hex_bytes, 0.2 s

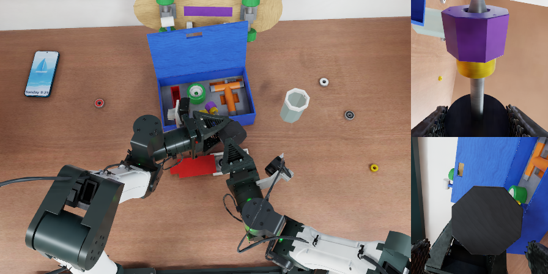R 53 720 250, -26 11 96, 22 97 -5, 75. L 31 731 314, 93 8 36, 2 -98 18, 47. Camera 891, -1 93 37, 100 1 0

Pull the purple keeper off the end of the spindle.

81376D77D80277C76B2CF7EF8697F37F67FF80CFDD
